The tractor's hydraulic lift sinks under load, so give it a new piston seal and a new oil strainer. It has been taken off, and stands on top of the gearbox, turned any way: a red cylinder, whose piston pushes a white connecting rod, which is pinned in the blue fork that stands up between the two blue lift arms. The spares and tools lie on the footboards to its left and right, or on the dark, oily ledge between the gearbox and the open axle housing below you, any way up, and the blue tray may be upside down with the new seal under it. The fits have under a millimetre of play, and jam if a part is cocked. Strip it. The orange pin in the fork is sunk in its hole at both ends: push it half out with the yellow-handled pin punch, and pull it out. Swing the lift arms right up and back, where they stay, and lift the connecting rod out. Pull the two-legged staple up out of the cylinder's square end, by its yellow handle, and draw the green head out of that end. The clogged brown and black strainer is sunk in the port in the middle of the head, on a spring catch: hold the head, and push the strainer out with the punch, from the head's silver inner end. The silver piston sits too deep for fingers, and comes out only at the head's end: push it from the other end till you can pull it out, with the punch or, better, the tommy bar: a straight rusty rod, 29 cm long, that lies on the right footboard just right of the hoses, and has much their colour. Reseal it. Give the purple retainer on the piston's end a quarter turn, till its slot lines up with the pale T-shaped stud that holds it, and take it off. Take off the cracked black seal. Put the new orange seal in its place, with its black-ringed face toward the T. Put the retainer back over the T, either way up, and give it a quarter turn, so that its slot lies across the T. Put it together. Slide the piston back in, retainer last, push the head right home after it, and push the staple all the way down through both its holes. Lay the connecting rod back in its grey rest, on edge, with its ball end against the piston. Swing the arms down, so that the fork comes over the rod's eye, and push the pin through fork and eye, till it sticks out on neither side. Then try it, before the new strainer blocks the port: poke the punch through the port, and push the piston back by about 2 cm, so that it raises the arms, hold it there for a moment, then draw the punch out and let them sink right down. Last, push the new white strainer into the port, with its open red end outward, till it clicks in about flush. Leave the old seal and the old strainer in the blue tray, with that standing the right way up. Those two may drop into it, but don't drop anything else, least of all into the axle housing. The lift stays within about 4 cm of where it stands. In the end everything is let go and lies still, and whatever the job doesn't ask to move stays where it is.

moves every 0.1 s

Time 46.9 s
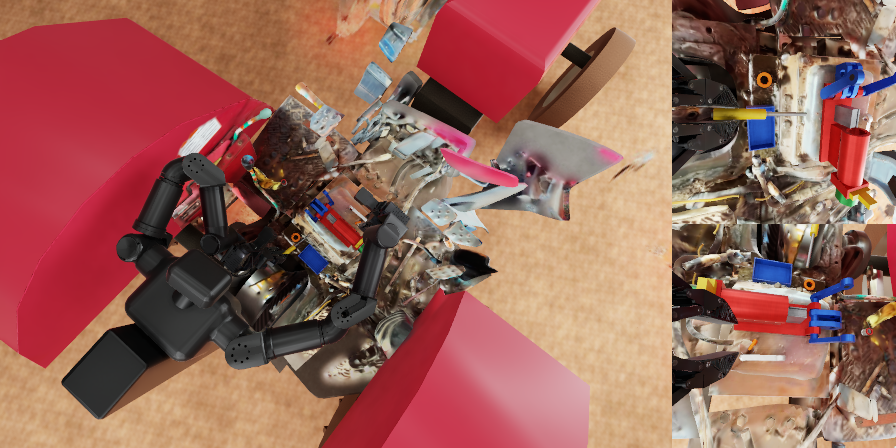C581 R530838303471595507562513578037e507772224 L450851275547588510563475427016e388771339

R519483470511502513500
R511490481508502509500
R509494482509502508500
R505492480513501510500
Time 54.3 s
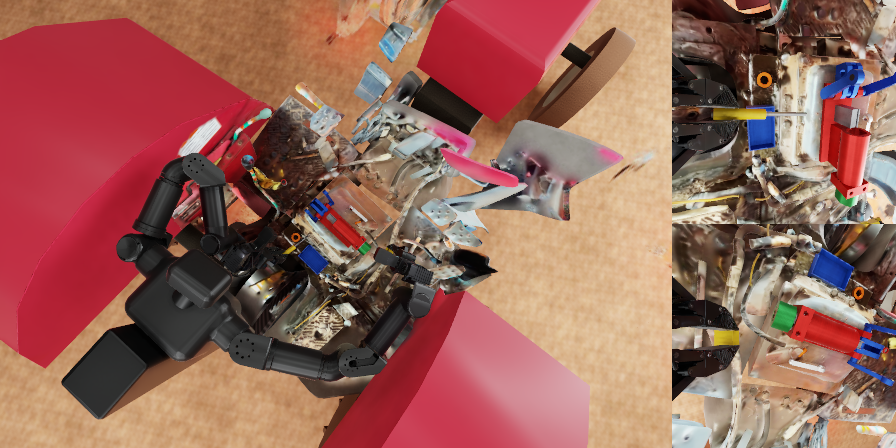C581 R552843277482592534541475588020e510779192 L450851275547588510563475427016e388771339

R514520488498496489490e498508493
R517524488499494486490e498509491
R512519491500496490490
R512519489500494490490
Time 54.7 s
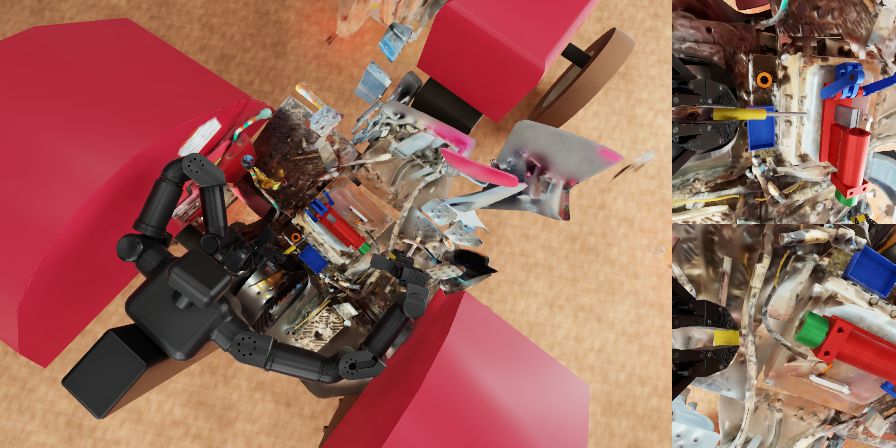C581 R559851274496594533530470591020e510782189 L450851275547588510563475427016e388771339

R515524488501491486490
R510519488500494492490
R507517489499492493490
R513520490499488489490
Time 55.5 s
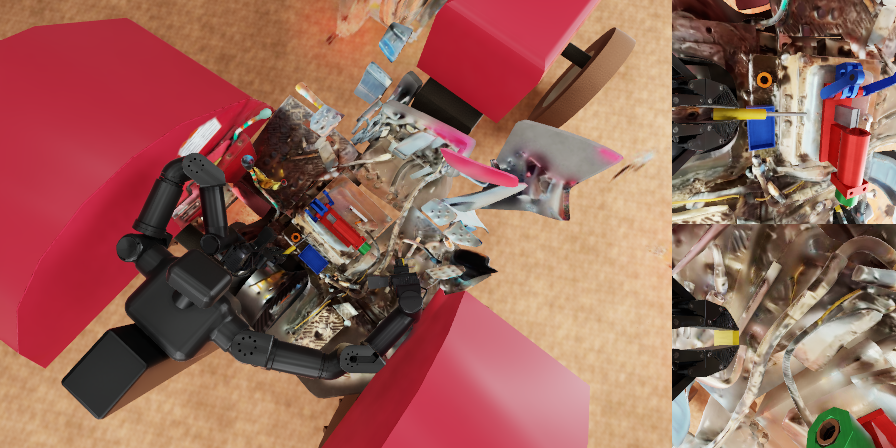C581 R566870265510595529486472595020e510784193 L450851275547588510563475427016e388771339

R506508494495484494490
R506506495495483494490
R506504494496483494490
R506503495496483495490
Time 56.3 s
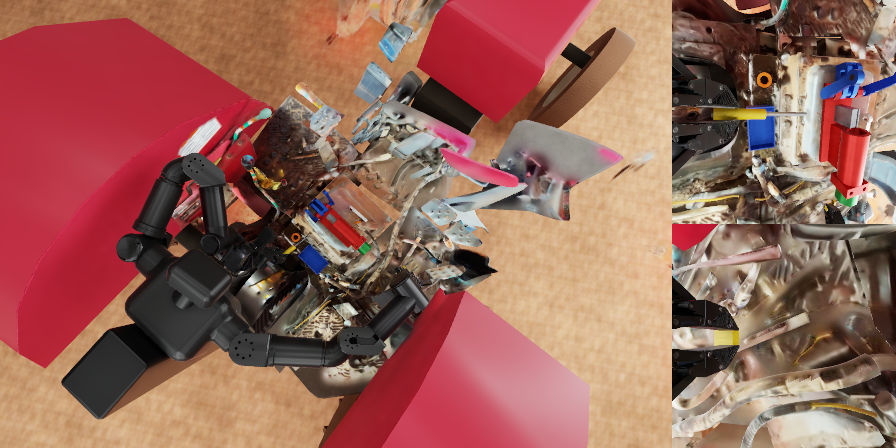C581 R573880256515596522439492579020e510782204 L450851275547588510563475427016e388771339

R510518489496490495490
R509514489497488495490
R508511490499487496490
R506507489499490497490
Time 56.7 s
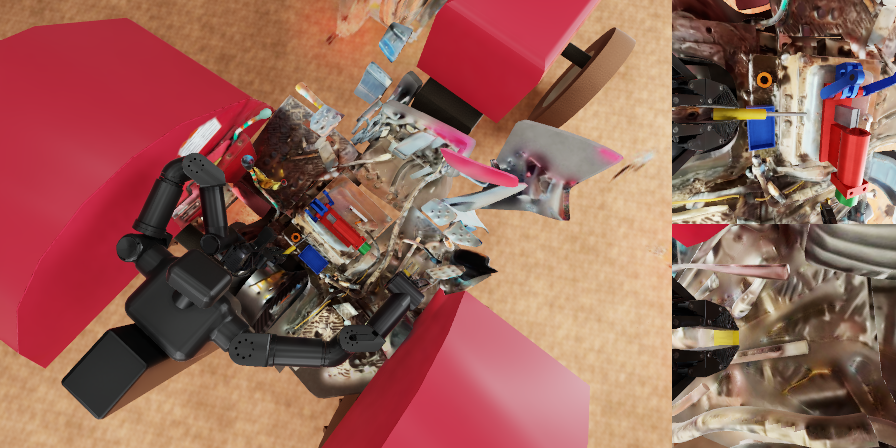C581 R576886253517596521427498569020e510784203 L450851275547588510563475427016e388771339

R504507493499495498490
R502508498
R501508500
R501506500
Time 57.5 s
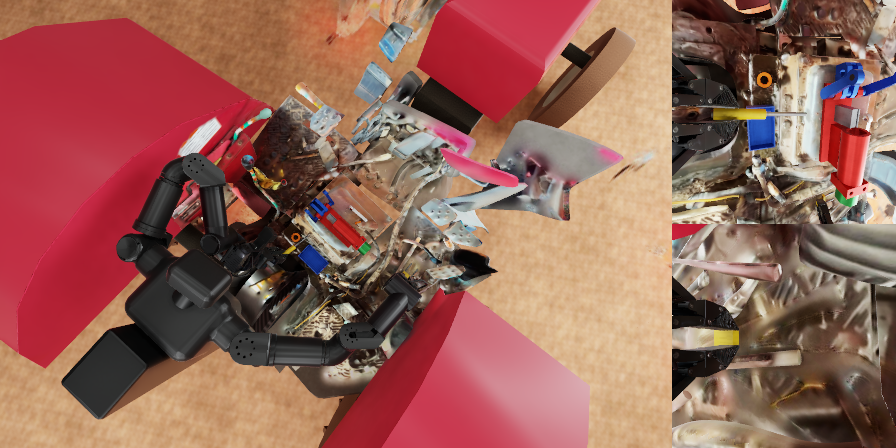C581 R577892251518596521424500565020e510786204 L450851275547588510563475427016e388771339

R501502500
hold
R502499500
R502499500
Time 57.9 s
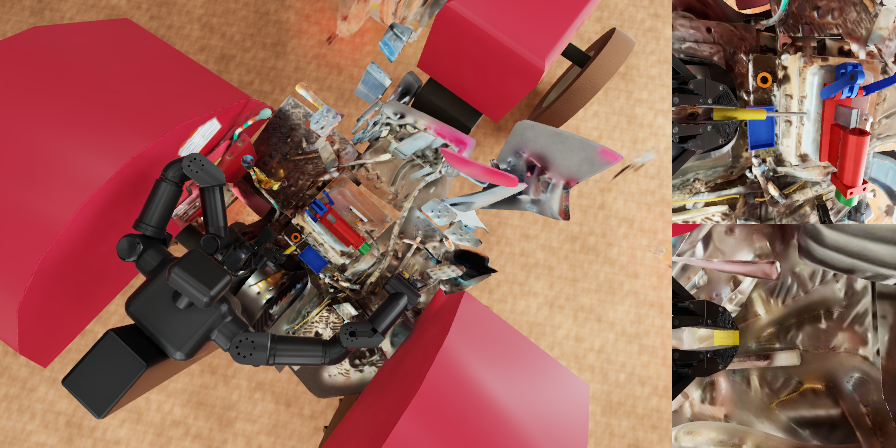C581 R577892251518596521424500565020e510786204 L450851275547588510563475427016e388771339

R502499500
R502499500
R502499500
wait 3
R500501501
R500504501
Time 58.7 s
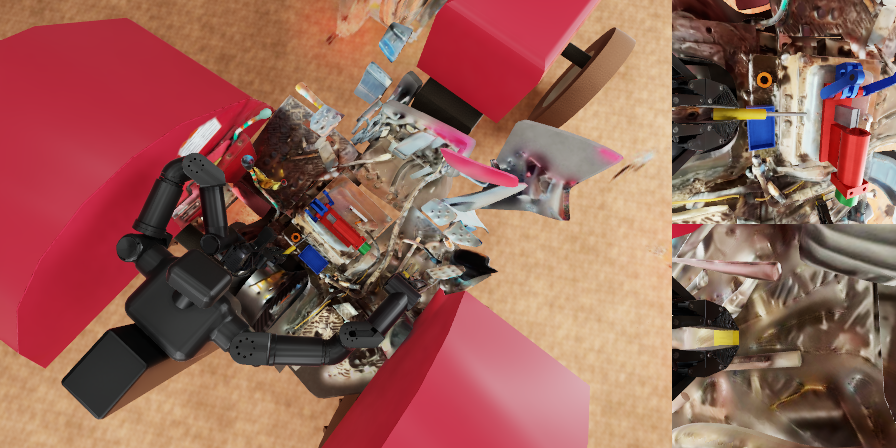C581 R577893252518596521424500565020e510787205 L450851275547588510563475427016e388771339

R500505500
R500505499
R500506499
R499506499
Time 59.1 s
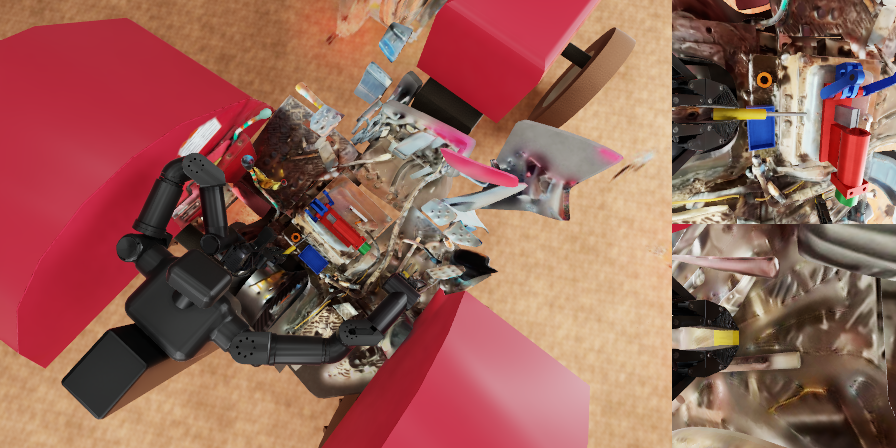C581 R578894252518596522424500565020e509788206 L450851275547588510563475427016e388771339

R499506499
R500500500
R500500500
hold
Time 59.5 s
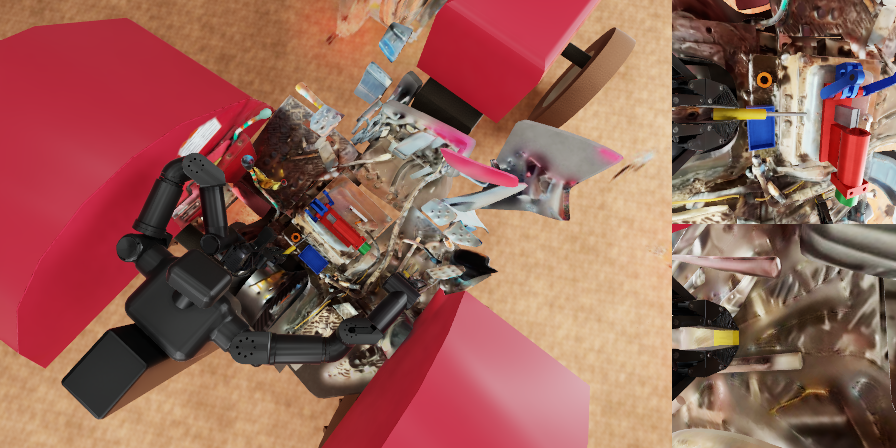C581 R578894252518596522424500565020e509788206 L450851275547588510563475427016e388771339

hold
hold
hold
R499501499500500500519
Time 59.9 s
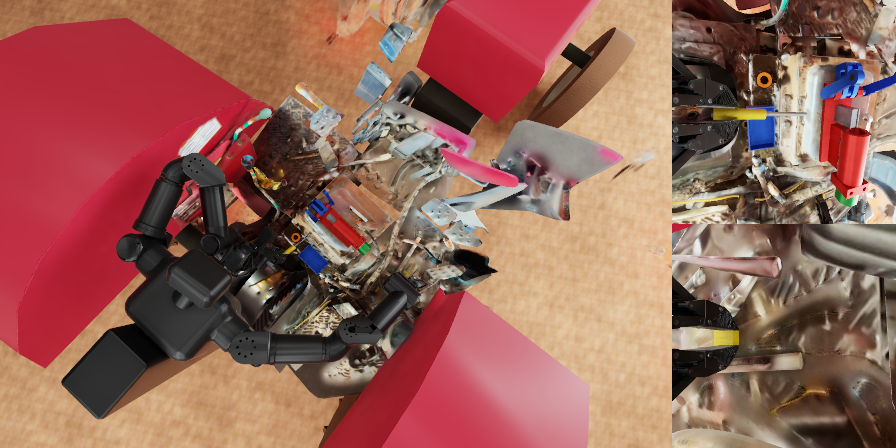C581 R578895252518596521424500565021e509788207 L450851275547588510563475427016e388771339

R499500499500500500519
R500500499501500500516
R501500499501501500506
hold
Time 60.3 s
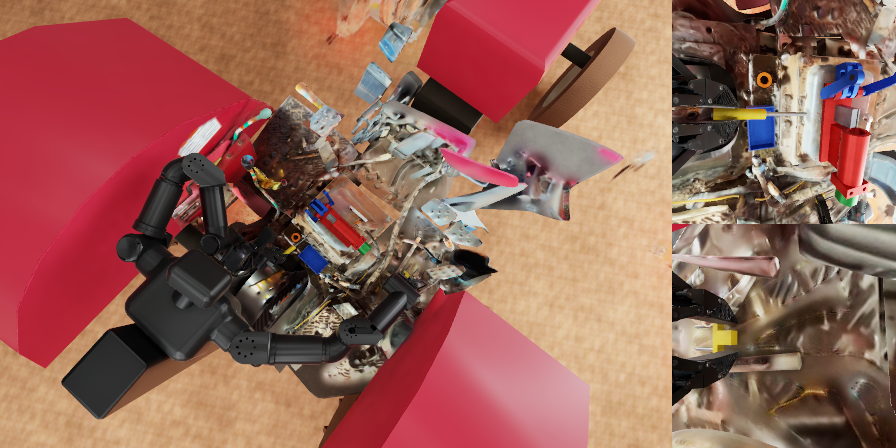C581 R578895252518596522424500565037e509788206 L450851275547588510563475427016e388771339

hold
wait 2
R498488498
R496478495
R497470496
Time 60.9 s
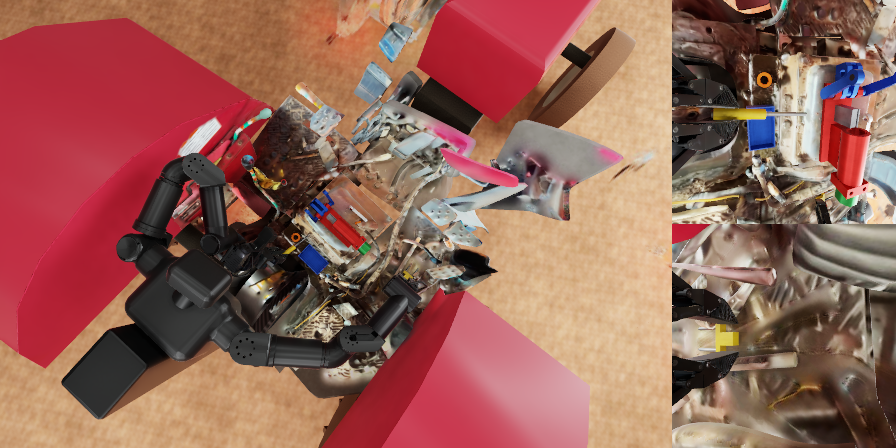C581 R576890250518596521425500566037e510785200 L450851275547588510563475427016e388771339

R496470498
R497478502507504497529
R498486506513508496529
R495492502515510497521
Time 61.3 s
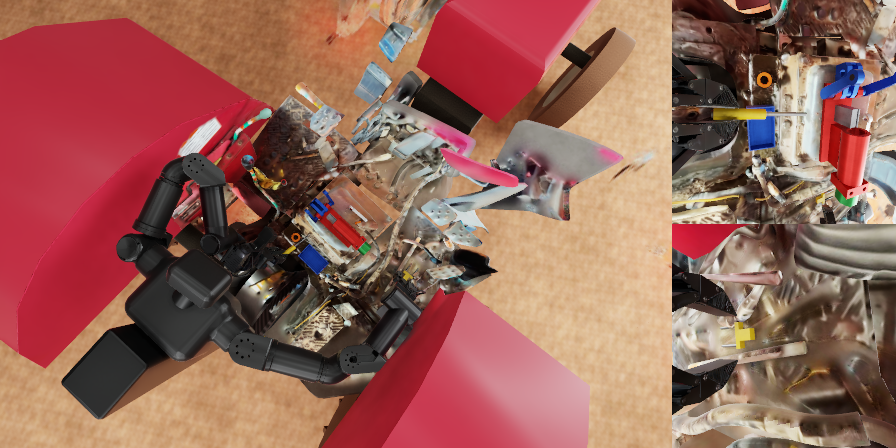C581 R576882251524592531430494571061e509781187 L450851275547588510563475427016e388771339

R493494502514510497508
R491493502513511498500
R488492503513512499500
R487489503513513499500
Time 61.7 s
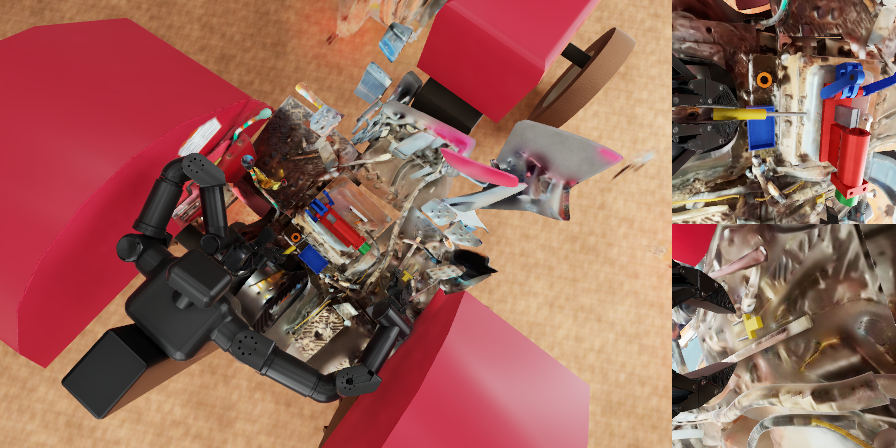C581 R573878253534583544444481580066e505781172 L450851275547588510563475427016e388771339

R485488502512513500500
R482486503511513502500
R481485505511513503500
R481483506510513504500
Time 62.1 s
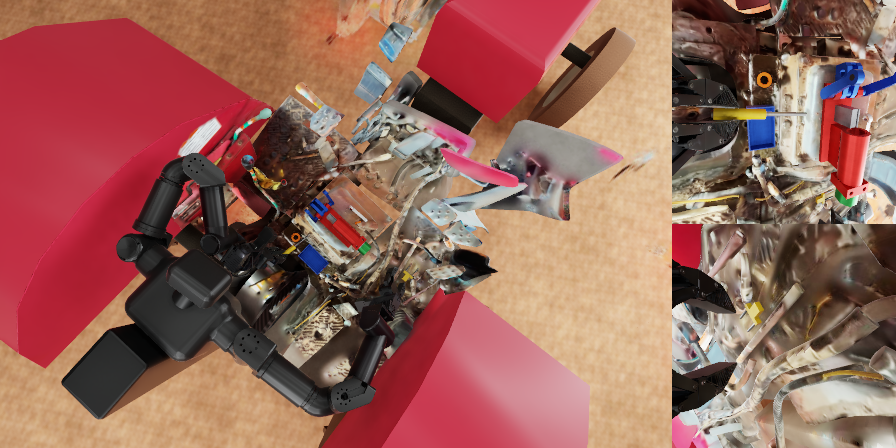C581 R568872255541577549459467585066e501778163 L450851275547588510563475427016e388771339

R479483506510514505500
R478482507510514506500
R476483507509513507500
R477483507509513507500
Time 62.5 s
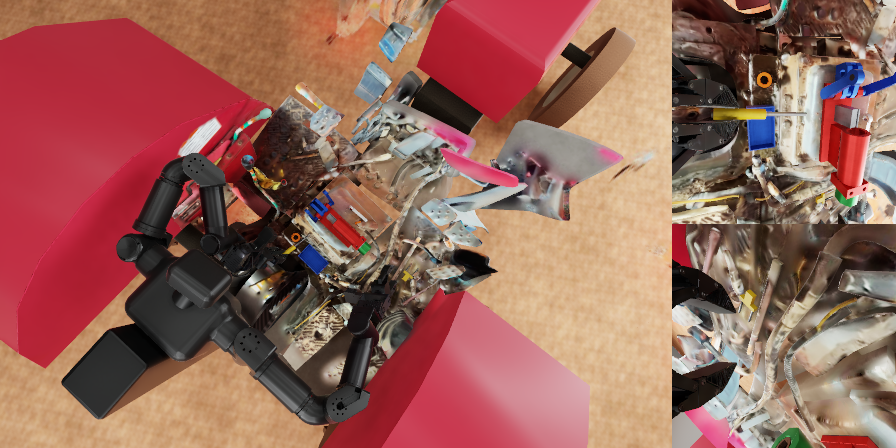C581 R560865258545573551481452586066e498775158 L450851275547588510563475427016e388771339

R477483508510513507500
R476484509510513508500
R475484509509512508500
R475483511510512508500
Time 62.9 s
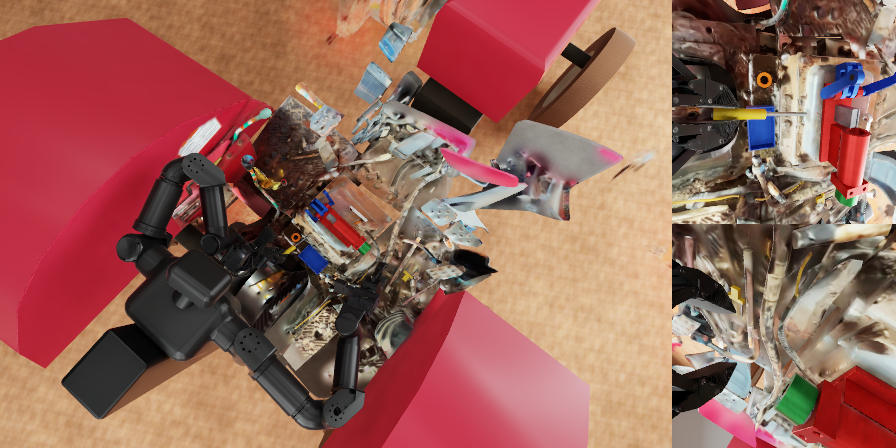C581 R551858261548571552504439579066e496774155 L450851275547588510563475427016e388771339

R475482512510512508500
R474483513510511508500
R473483515511511509500
R471483516510512509500
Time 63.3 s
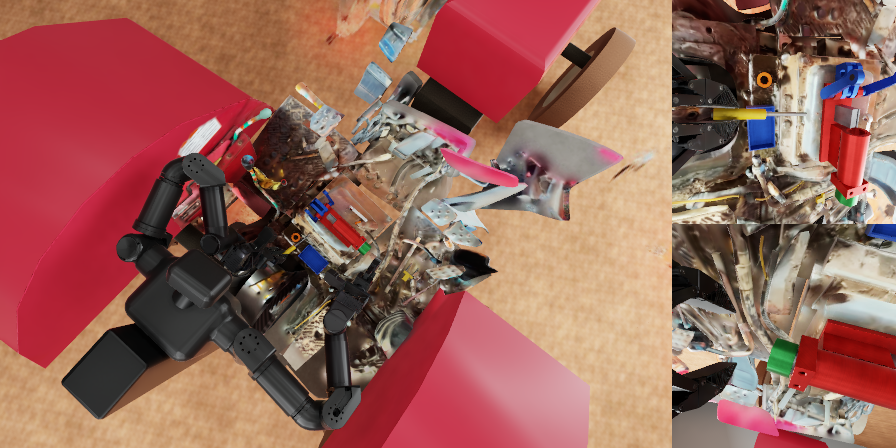C581 R541851265549570552530430565066e496773155 L450851275547588510563475427016e388771339

R471484518508510508500
R477487517507505505500
R483491515504504503500
R485495512502504503500
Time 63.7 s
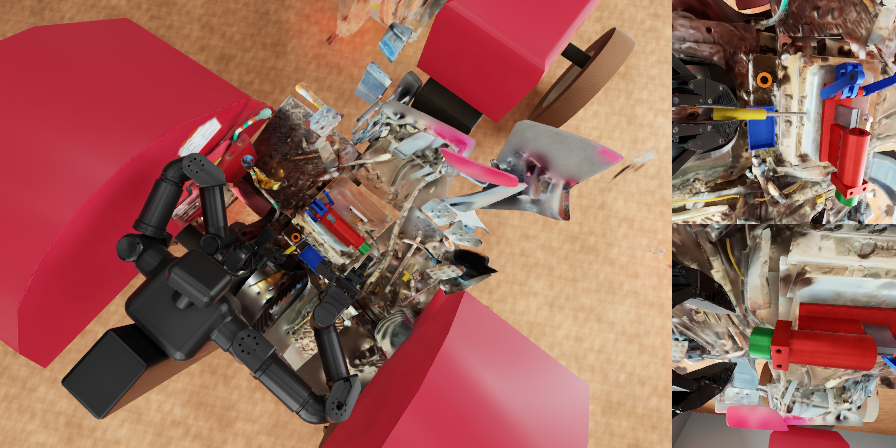C581 R533848270549570552542429557066e499775159 L450851275547588510563475427016e388771339

R484495514502502502500
R489495511502502501500
R490496510502502502500
R492496508
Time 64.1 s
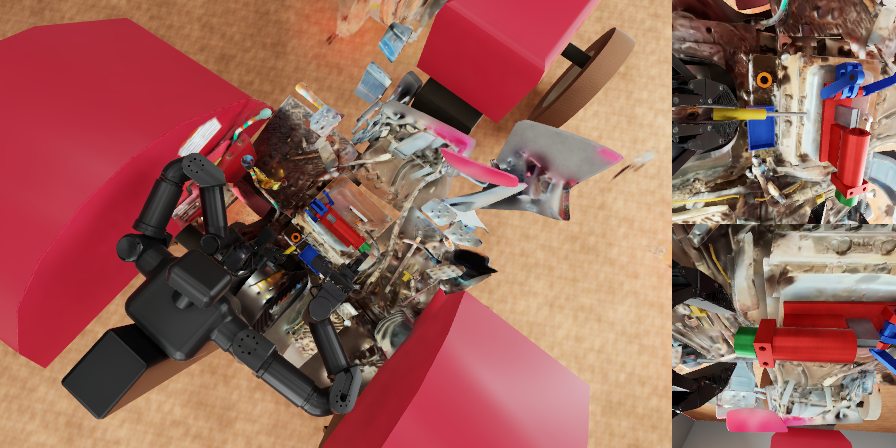C581 R529848273549571551546430554066e501777164 L450851275547588510563475427016e388771339

R494495507502501500500
R494496506501501501500
R494497507501501501500
R494497506e502509507
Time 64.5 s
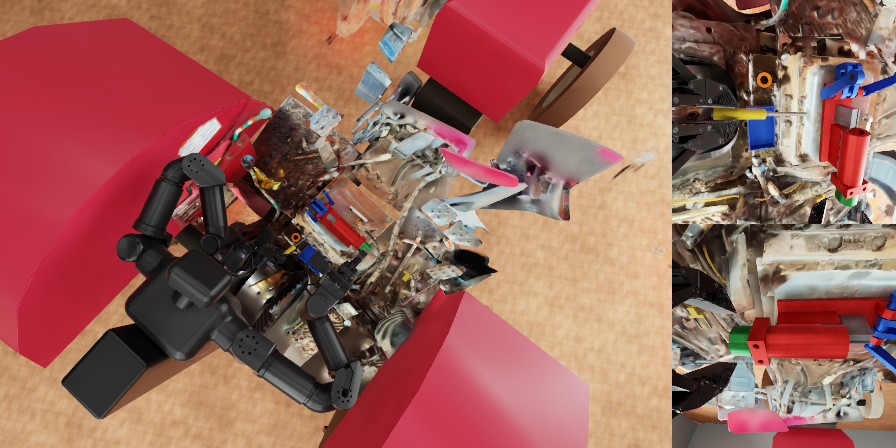C581 R527847274549571550548430552066e503778166 L450851275547588510563475427016e388771339

R494497506501501500500e502509505
R494502502
R496501502
hold
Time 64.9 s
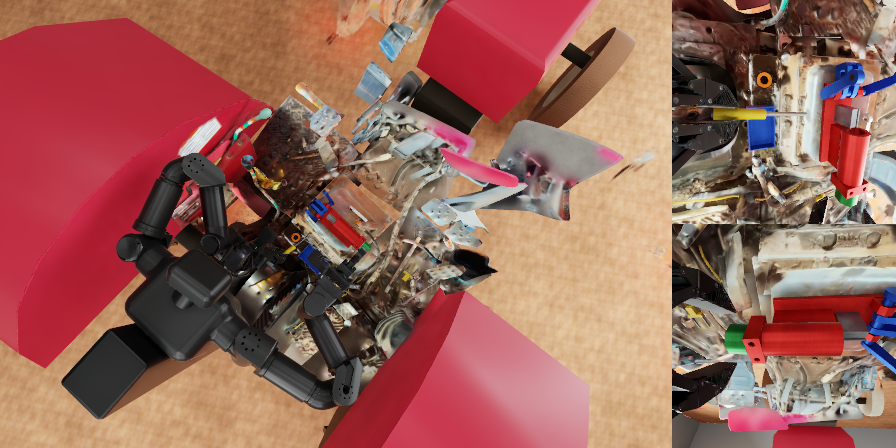C581 R525846276550571550549429551066e503781168 L450851275547588510563475427016e388771339

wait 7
R505506505
R509511509
R510513509501500500500
R506508505
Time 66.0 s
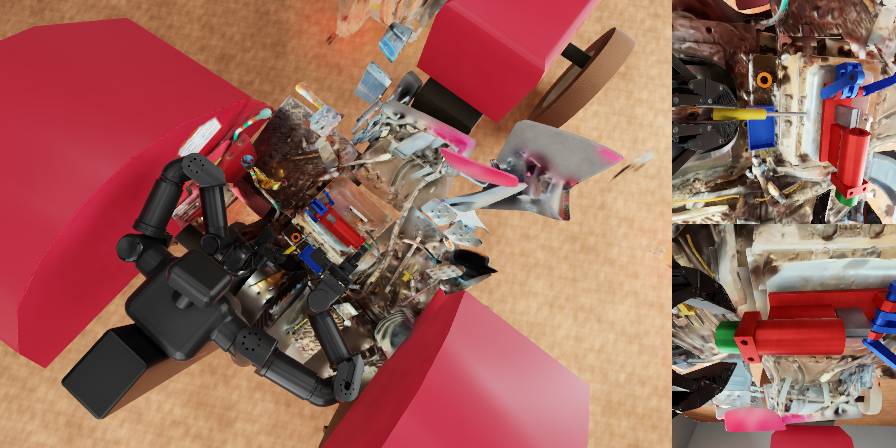C581 R528850279549570552549429551066e504782170 L450851275547588510563475427016e388771339

R505508502
R506507504
R506507504
R505506503
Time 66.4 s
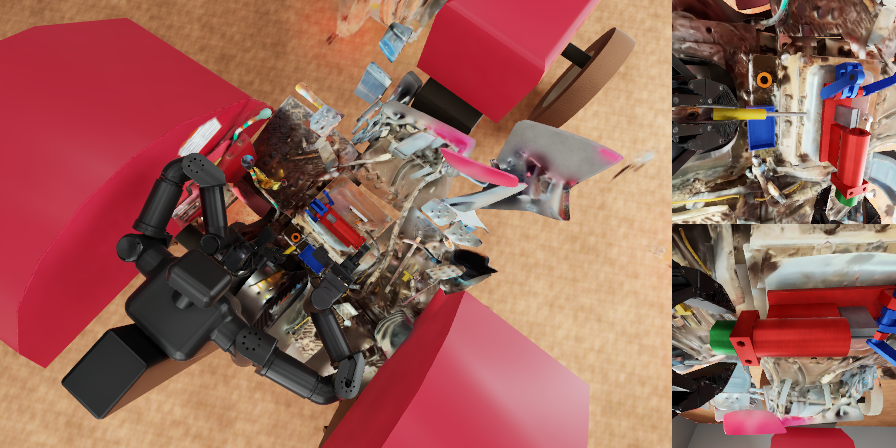C581 R529852281549570552549429551066e504784172 L450851275547588510563475427016e388771339

R504505503
R504505503
R504505503
R504505502
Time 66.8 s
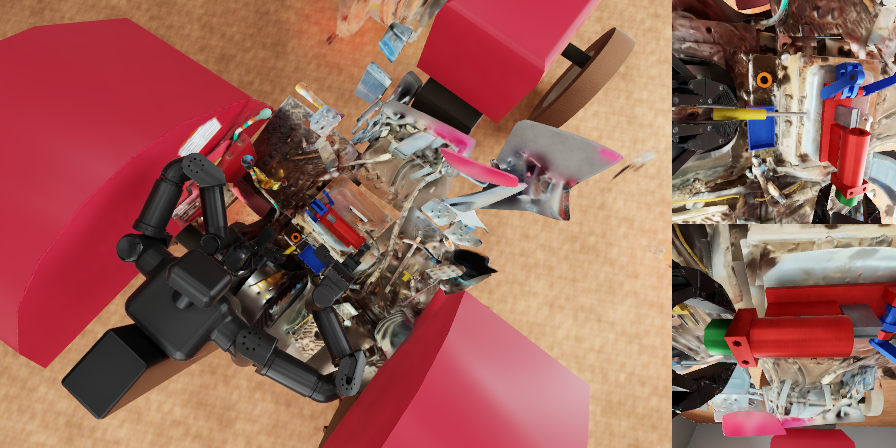C581 R530853282549570552549429551066e505784173 L450851275547588510563475427016e388771339

R503504501
R502502500501500499470
R502501500501500499470
R501502498499501500477
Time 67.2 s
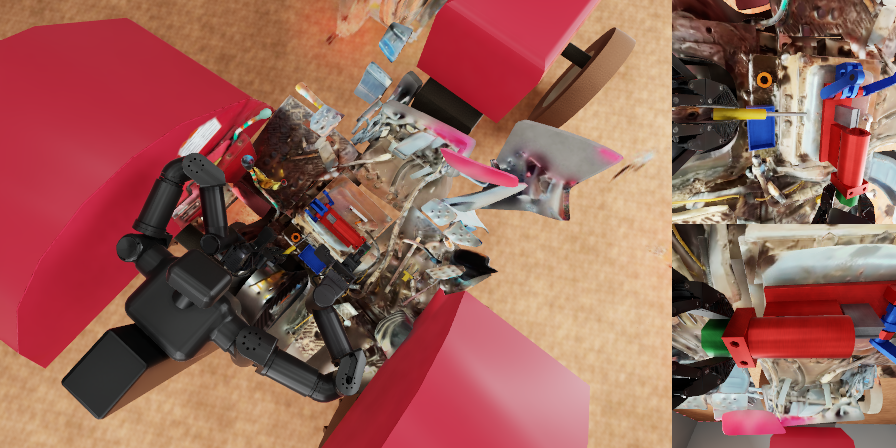C581 R531854283549569552548428550048e505785173 L450851275547588510563475427016e388771339

R501501498499501500489
R501501499500500500489
R501501499500500500489
R502501499
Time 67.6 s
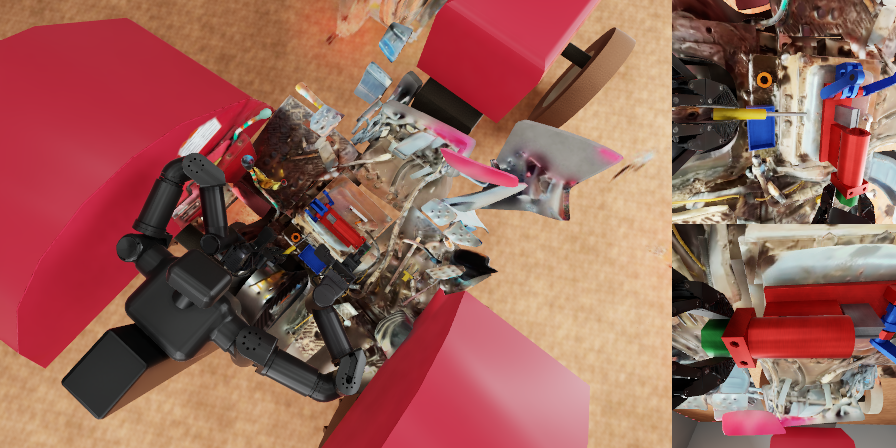C581 R531854283549570552548428550048e505785173 L450851275547588510563475427016e388770339

R502501499
R502501499
R502501499
R502501498
R501500499
R501501499
R501501498
R505500495 L503489509505501500490
R509501491 L505477518509501499490
R512501488 L509469522510500497490
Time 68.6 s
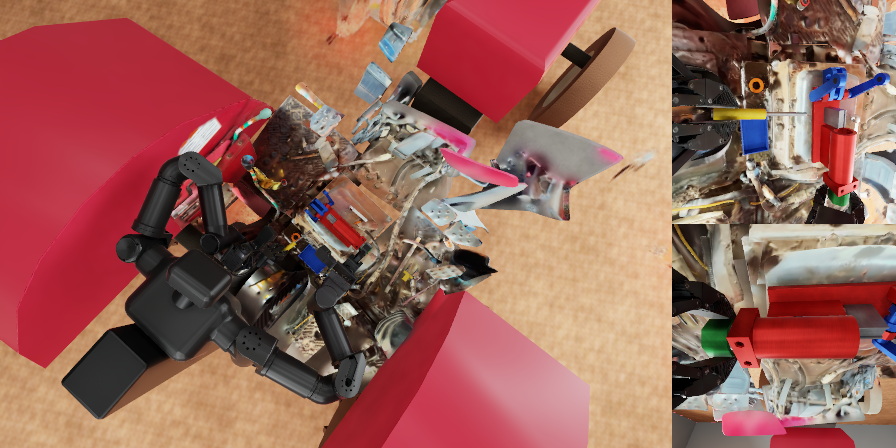C581 R532854282549570553548428550048e504784172 L450848278546587515563479425016e388767339

R513501488 L509472525511497497490
R512500488 L511475528511495497490e507464489
R512500488 L511479524510495497490e508464487
R512498491 L505482529511495497490
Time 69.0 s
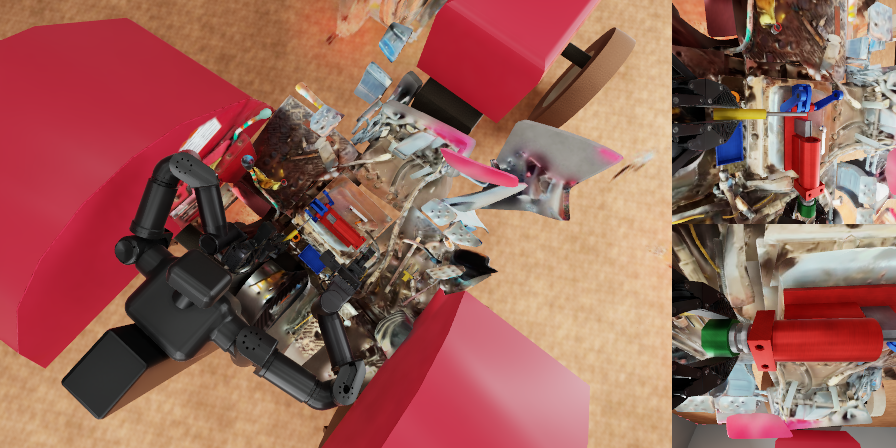C581 R536855277549570552549429551048e503781167 L454838290548582531568489427016e389753336

R512498491 L498488534510494498490
R512497491 L495490534509494498490
R510482495499497498490 L494493534509495498490e499473490
R508467499499493497490 L492497534510495499490e502473486
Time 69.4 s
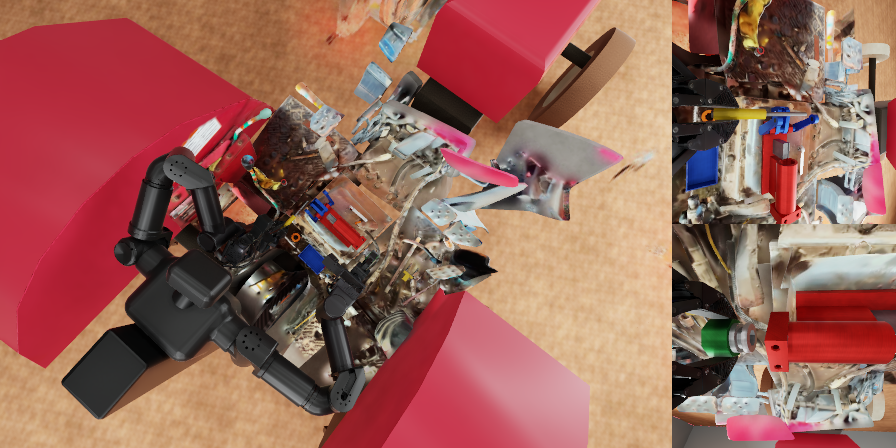C581 R538852274547571552547430554048e501778163 L452835303547576545573495432016e388746334

R509456503500492495490 L491497536511495499490
R507470502500495496490 L494499522507497499490
R500473510499492497490 L497500509
R493472517497488498490
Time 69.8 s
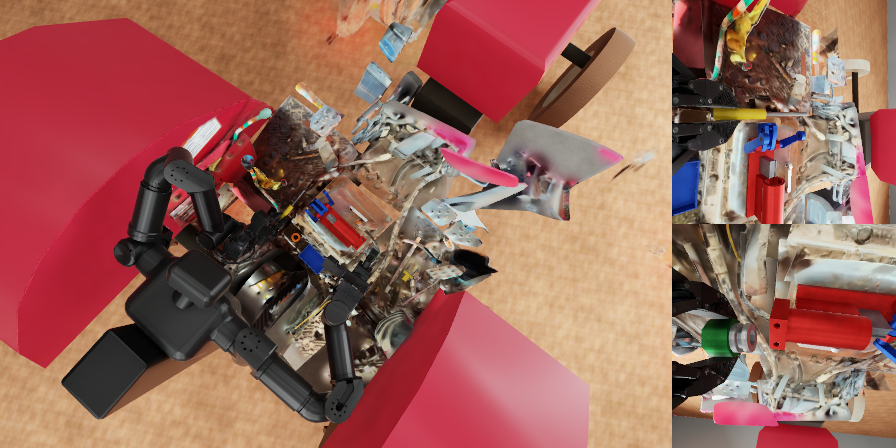C581 R537842277542572555538431561048e500775160 L450834310546572553576500435016e389742331

R498469517499490496490 Le501493496
R495475521498489497490 Le502493495
R488480527496485499490
R492482524498489499490
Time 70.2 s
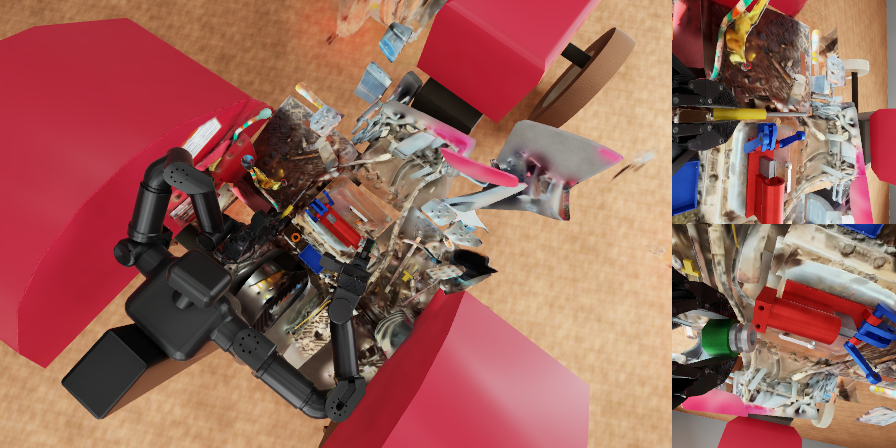C581 R533834285532575558525434571048e501775163 L450834310546571553576500434016e389740330

R493486524498490498490
R486490529497487499490
R488490526498489500490
R489491526498489500490
